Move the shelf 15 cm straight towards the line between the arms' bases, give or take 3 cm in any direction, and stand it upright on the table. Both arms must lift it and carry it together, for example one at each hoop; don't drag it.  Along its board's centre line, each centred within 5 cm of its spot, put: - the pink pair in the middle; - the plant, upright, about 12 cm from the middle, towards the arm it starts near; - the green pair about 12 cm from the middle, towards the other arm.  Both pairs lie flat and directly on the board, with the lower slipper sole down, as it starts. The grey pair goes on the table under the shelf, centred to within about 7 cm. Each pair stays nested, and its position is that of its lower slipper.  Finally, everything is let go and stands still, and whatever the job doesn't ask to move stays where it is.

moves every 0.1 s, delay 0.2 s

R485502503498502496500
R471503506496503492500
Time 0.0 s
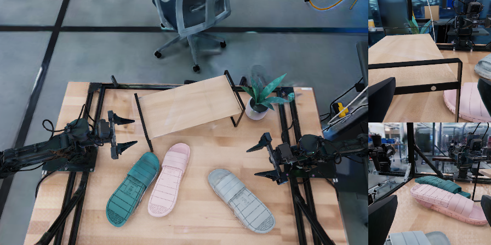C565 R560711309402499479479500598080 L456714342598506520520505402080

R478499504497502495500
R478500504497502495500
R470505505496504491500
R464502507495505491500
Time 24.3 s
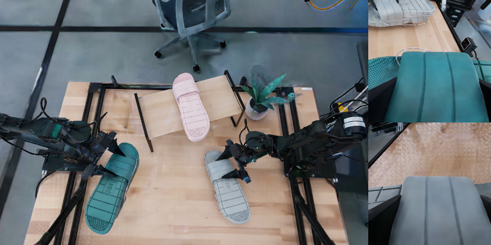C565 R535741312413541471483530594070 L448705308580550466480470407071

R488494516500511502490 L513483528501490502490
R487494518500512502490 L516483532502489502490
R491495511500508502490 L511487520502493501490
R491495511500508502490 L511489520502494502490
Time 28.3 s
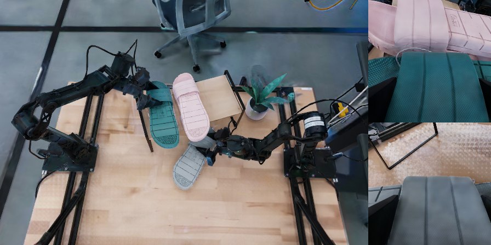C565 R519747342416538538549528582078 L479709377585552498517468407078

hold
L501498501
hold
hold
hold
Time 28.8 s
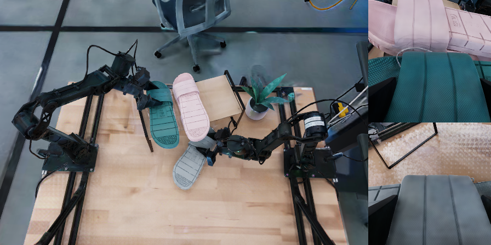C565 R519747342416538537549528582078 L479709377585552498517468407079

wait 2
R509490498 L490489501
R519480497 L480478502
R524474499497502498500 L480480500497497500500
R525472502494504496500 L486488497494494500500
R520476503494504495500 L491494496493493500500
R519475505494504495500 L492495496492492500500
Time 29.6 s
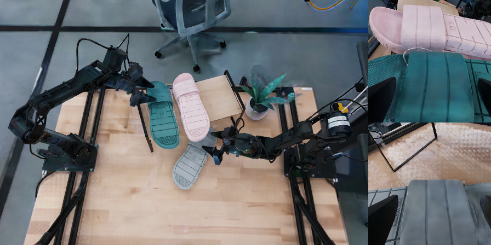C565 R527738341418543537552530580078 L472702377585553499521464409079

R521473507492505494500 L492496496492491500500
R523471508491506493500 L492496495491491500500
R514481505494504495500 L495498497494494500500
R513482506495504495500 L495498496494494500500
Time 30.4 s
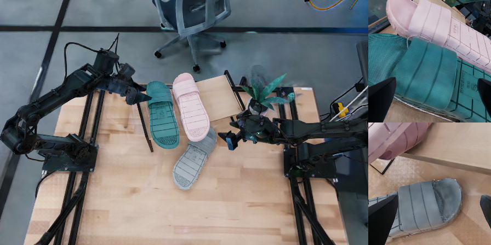C565 R543719346433564538568534565078 L466700374583555507541447426079

R514480521491504493500 L493499493491490500500
R510484523491503494460 L493500494491491500460
R509486529490503493460 L492500494490491500460
R508485531490503493465 L492499495490490500465
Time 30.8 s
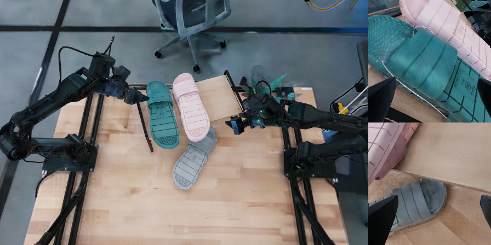C565 R548711354442575532576535555067 L463700371582557511551439439067

R507488532490503493485 L492501494490490501484
R506489534490503493495 L492501494491491500494
R506489535490502493500 L492502494491490500500
R503493520494501496500 L495500496494494500500
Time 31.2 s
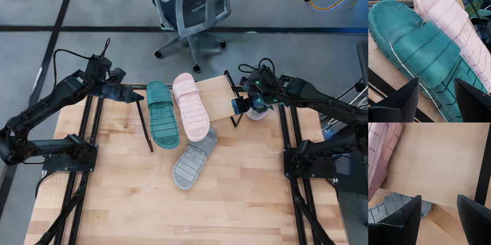C565 R552706368451584523582535545033 L460700369579559514559432456032

R505495517492502494500 L494501495492492500500
R507495521487503492500 L491502493489489500500
R510496524484504491500 L489505490486486500500
R510499520484503491500 L488506491485485501500
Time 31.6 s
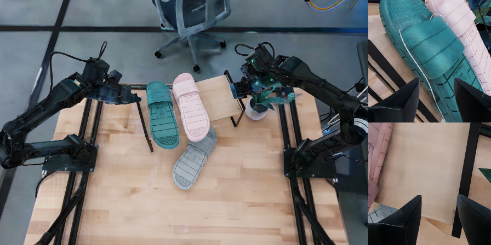C565 R554703376460591511587533537033 L457701367577562517564428472032

R504507515490502494500 L488508491485485501500
R499513510495502497500 L490507492487486500500
R497512505498501498500 L493505495492491500500
R499504502 L495505496491491500500
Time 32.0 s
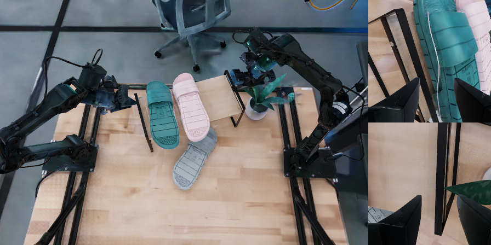C565 R556706383469595498590531530033 L452704363572567520568427501032

L495507495489489500500
L497505496492492500500
L500505498497496501500
L502505500
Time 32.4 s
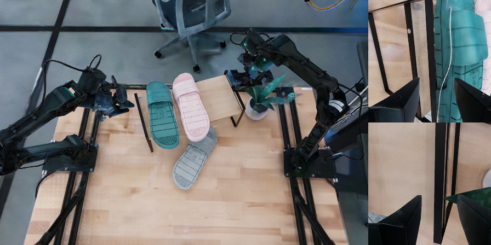C565 R556707383469595497591530529033 L450706361568570521567428519032

L502505500499499500500
L502505500
L502505500
L502505500499499500500
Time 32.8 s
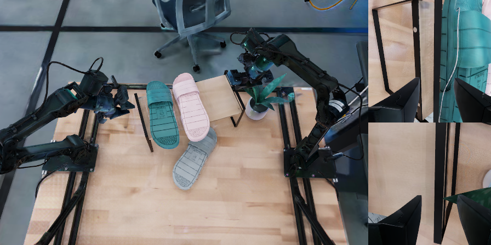C565 R556707383469595497591530529033 L451708361568570521568429519032

L502504500
L501503501
hold
hold
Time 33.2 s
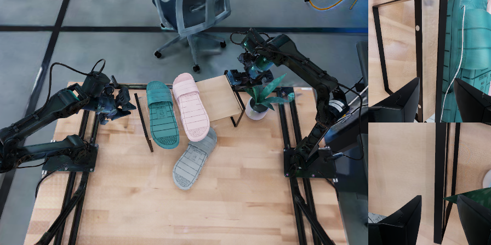C565 R556707383469595497591530529033 L452710361567571521567429521032

hold
hold
R497508500 L508503500499499500500
R496514500500501500500 L515505500
R497512500 L512505500
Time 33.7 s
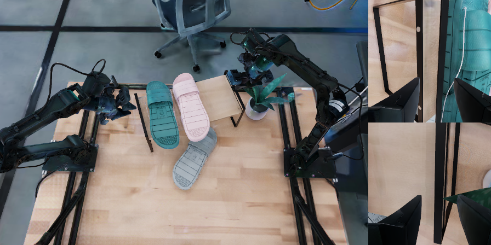C565 R556708383469595497591530529033 L453710361568571520568429521032

R498509500 L509505501
R498508500 L508506502
R498508500 L507506502
R498504499 L504503502
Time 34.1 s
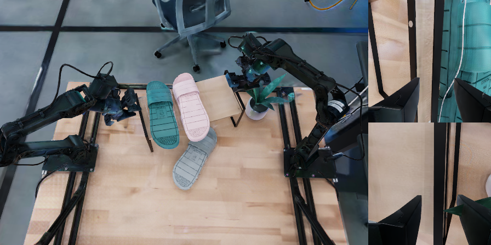C565 R555712383469595498591530528033 L458712361567571521568429521032

R498504500 L503503502
R499505500 L503504501
R499504500 L503505501
R498505499 L503504501
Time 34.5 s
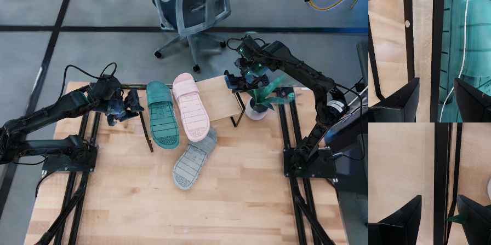C565 R554714383469595498591530528033 L459714362567571521568429522032

R499505500 L504503501
R499504500 L503503501
R499503500500501500467 L502502501500499499468
R500501500500501500467 L500501501500499499468
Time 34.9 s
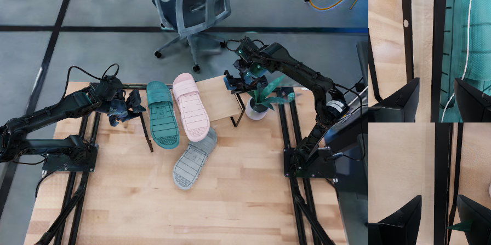C565 R553716383469595498591530528033 L460715362567571521568429521032

R501501500500500500480 L500499500500500500480
R499500500499499501489 L500499500501500500491
R500500500499500501489 L500498501501500500491
R500499500500500500489 L500498500500500500491
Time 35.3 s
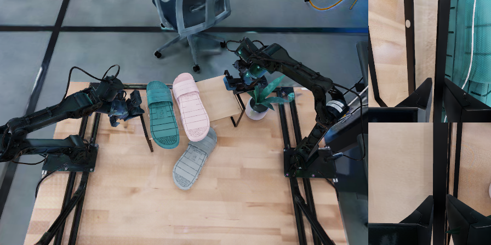C565 R553716383469595498591530528011 L460716362567571521568430522009

hold
hold
hold
hold
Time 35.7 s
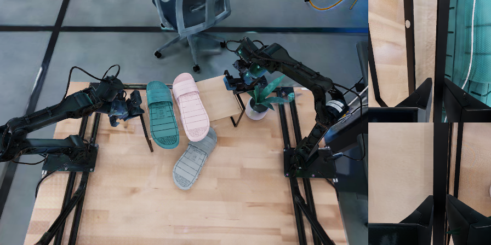C565 R553716383469595497591530528011 L460716362566572521568430522009

R500495500 L500493500
R500489499 L500488500
R500481500 L500480500
R500476500 L501476501
R501475495 L501474497
R501476490 L500476491
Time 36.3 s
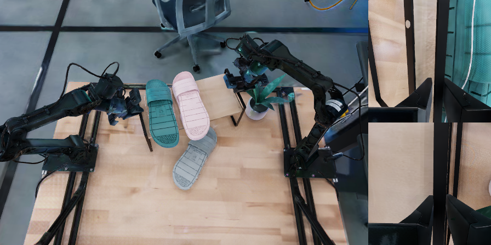C565 R553709383470595497591530528011 L460709362566572521568430522009

R501485477500502501490 L500484481500501499491
R500493467 L500492473
R501498472 L500498477500501499491
R500499472500501500490 L500498477500501499491
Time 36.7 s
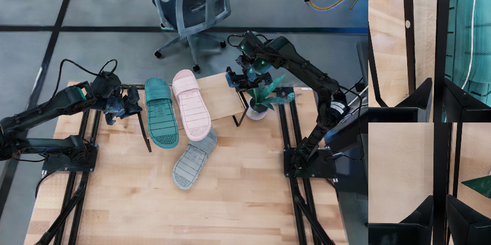C565 R554705375470595497592530527011 L460704355567572520569430521009

R500499468500502501490 L499498475501501500491
R500498470 L500497475
R501499470500502501490 L500499475500502499491
R501499468 L500499474
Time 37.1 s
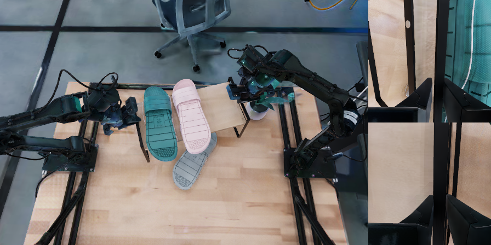C565 R554705363470595498592529525011 L460704344567572519569431520009

R501499471500502501490 L500498476
R500500471 L500499475500501499491
R501500469500502500490 L500499474500502499491
R500499474 L500500480
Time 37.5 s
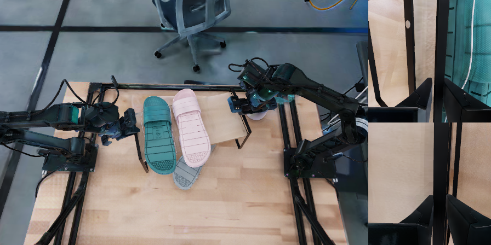C565 R554705351470595499593529524011 L460704335567572518569430518009

R500506484 L500505487
R500513488 L501512490
R500510493 L500509494
R500509498 L501508498
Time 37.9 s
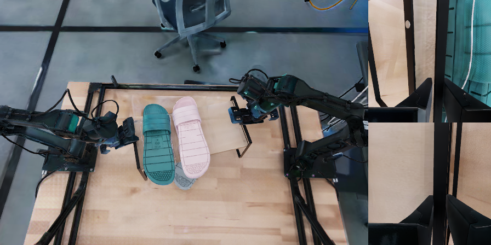C565 R554707343470596500593529523011 L459707328568572517570430517009

R500510501 L501509501
R500512500 L500512501
R499506500 L500506501
R500504500 L500504501
